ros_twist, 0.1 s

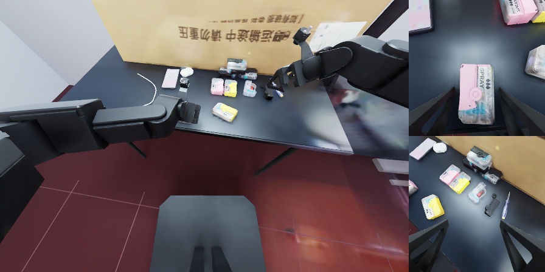R 606 -241 139, 54 30 -79, 48 -88 -1, 99. L 561 94 19, 57 -14 -81, -25 -97 0, 79. Base. Camera 218 26 426, 50 -1 -87, 0 -100 1

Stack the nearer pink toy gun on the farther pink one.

right_twist: {linear: {x: 0.000, y: 0.000, z: 0.000}, angular: {x: 0.00, y: 0.00, z: 0.00}}
right_gripper: {position: 0.100}
left_twist: {linear: {x: 0.000, y: 0.000, z: 0.000}, angular: {x: 0.00, y: 0.00, z: 0.00}}
left_gripper: {position: 0.077}
cmd_vel: {linear: {x: 0.000, y: 0.000}, angular: {z: 0.00}}
